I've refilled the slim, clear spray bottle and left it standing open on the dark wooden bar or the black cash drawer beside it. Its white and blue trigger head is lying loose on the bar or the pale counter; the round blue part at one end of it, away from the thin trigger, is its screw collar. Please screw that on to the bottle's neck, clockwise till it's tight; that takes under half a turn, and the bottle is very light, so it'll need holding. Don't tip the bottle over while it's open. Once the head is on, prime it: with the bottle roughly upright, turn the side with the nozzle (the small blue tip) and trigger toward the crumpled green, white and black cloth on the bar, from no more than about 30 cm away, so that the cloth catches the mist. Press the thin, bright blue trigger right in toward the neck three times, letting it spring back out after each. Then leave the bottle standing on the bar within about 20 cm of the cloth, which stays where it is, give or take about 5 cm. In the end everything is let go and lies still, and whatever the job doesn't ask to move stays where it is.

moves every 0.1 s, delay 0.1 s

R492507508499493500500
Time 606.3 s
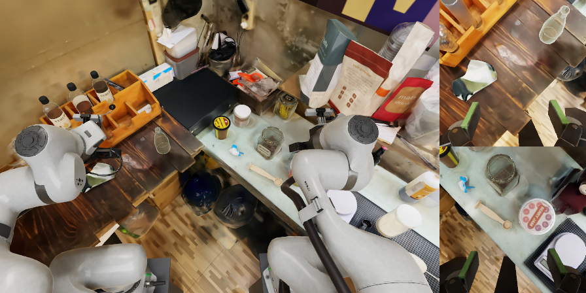C556 R581684372499589545600498507085e575636224 L405683363497589546600503502086e425638215

R485513516497485499500
R479518523496481500500
R480516523496482499500
R481515521497482499500
R481516521497481499500
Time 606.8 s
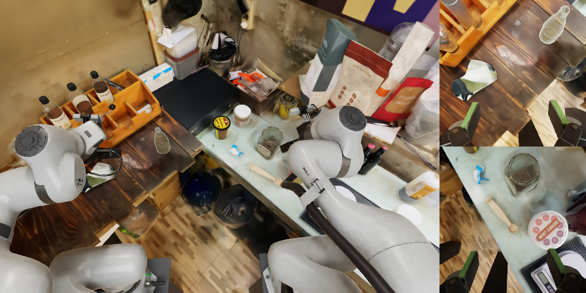C556 R573691380489592538594497534085e583627236 L405683363497589546600503502086e425638215

R481517522497481499500
R481516522497481498500
R480516522497482498500
R481516522497482498500
R481517523498481498500
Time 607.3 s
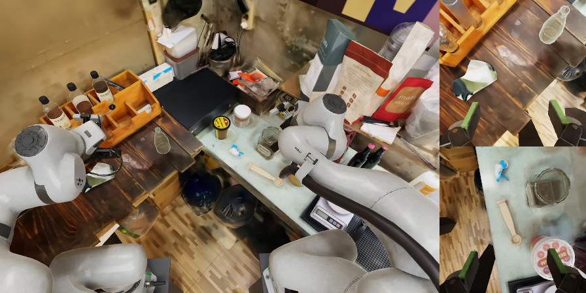C556 R563700390482594528577496564085e589617255 L405683363497589546600503502086e425638215

R480516522498481498500
R481516522498482497500
R481516522498482497500
R481517522498482497500
R481517522498481497500
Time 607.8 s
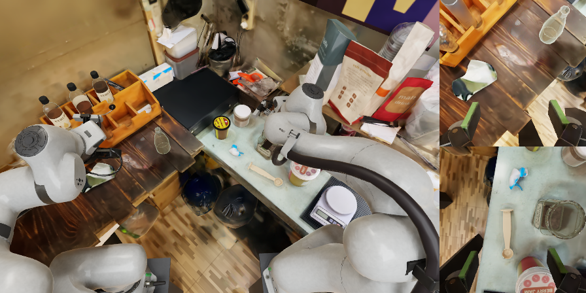C556 R552709401480596518550495587085e586612276 L405683363497589546600503502086e425638215

R481517522499481497500
R481517521499482497500
R483518520499482497460
R483518520499482497460
R484518520500481497460
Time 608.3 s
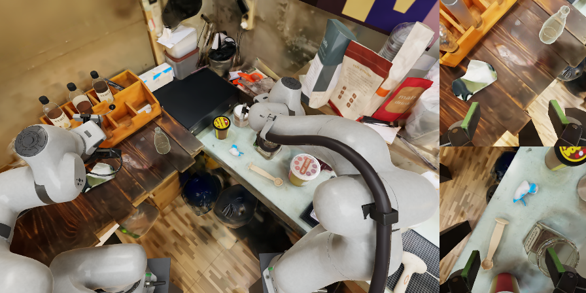C556 R543719411482598509517494598077e576611295 L405683363497589546600503502086e425638215

R484518519500481497470
R485519518500482497480
R485520518500482496489
R486520517501482496500
R486520516501481497500
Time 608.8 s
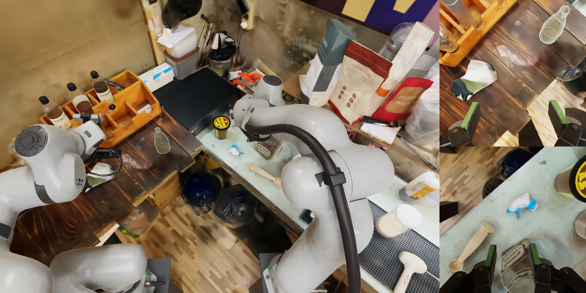C556 R535729419486599504482493598042e563615309 L405683363497589546600503502086e425638215

R488520515502481498500
R489522516502482497500
R489523515502482497500
R488523514502482497500
R491523513503482498500
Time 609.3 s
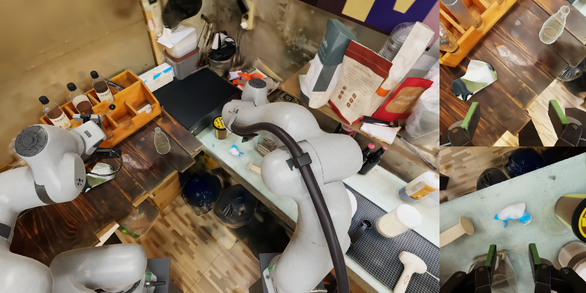C556 R529740426491600503449493586042e554621319 L405683363497589546600503502086e425638215

R492523512503482498500
R493521510503484499500
R494519510502485499500
R496511505501492499500
R498510505501494499500
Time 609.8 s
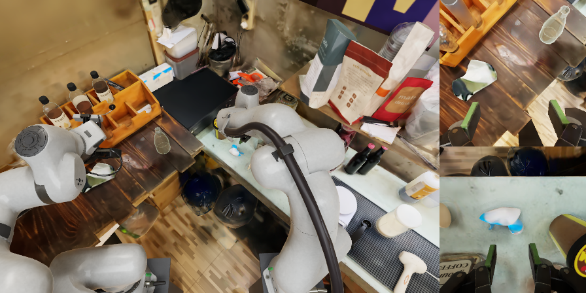C556 R525751431493600505426492567042e550626327 L405683363497589546600503502086e425638215

R497510504502492499500
R498510504501493500500
R499509503501495500500
R499506503501495500500
R498506502501495500500
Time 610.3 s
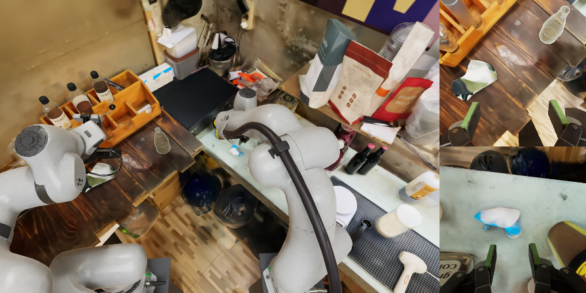C556 R524755432494600506419491558042e549628329 L405683363497589546600503502086e425638215

R498508502501496500500
R499507503501496500500
R499505502501497500500
R499505502501497500500
R499505502501496500500
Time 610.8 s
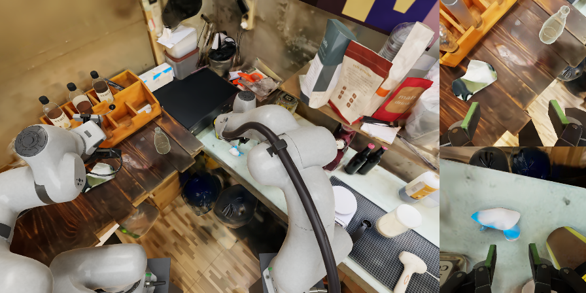C556 R524758433494600508415491552042e548629331 L405683363497589546600503502086e425638215

R500505502
R500503501
hold
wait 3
R501508500
R501517501501500502500
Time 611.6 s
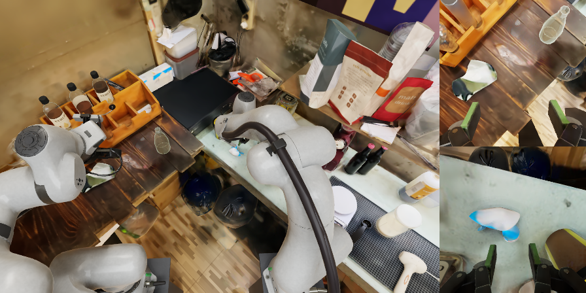C556 R524759433494599508414491550042e548630332 L405683363497589546600503502086e425638215

R501522502
R500520502
R498514502
R498511502
R500508502
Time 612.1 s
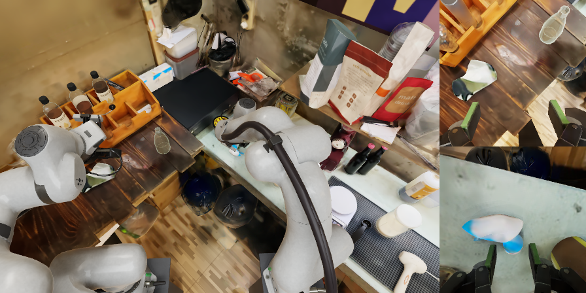C556 R524768433492599509414489549042e548633335 L405683363497589546600503502086e425638215

R500507502
R499506502
R499507502
R499507502
R499506501
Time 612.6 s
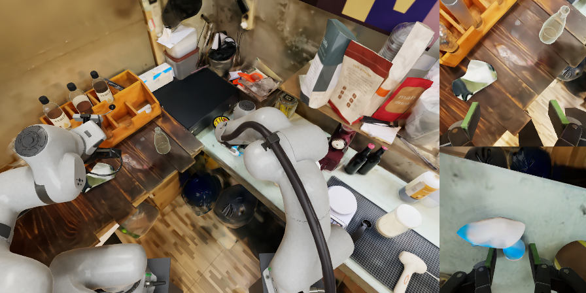C556 R524771434492599509414489549042e547635337 L405683363497589546600503502086e425638215

R499507501
R499507502
R499504502500500501460e504502504
R500501501500500501460e505501503
R501500501500500500461
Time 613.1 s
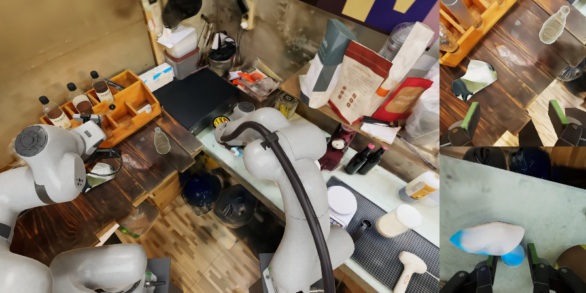C556 R523774434491599509414488550034e547637339 L405683363497589546600503502086e425638215

R500500500500500499470
R499500499500500500470
R502500500500500500470
R503500500
R499500500
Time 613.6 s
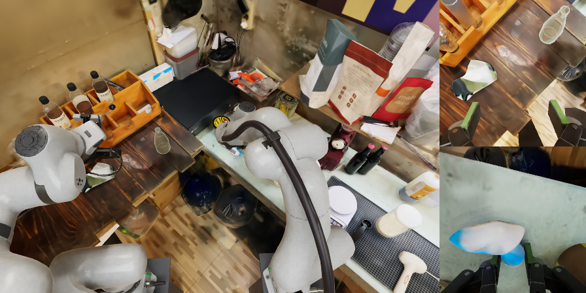C556 R524774434491599509414488550029e548637339 L405683363497589546600503502086e425638215

R498500500
hold
hold
hold
hold
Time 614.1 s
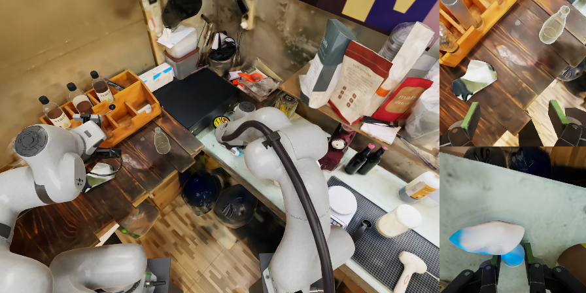C556 R523773434491599509414488550029e548636338 L405683363497589546600503502086e425638215

hold
R501484498499501500490
R503467496497501501490
R503448493495502501490
R504442491495502502490
R497445490493503502490
R491447488492504503490
